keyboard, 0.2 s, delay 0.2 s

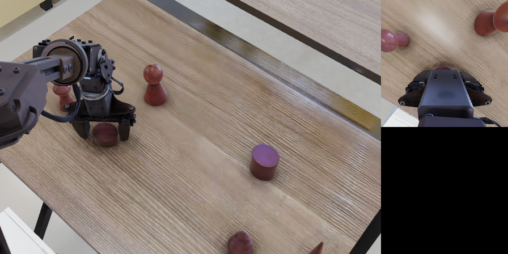R -131 560 396, -1 100 2, 100 1 -4, 50. Camera 586, 0 81 58, 100 0 0

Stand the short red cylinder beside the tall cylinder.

> x42
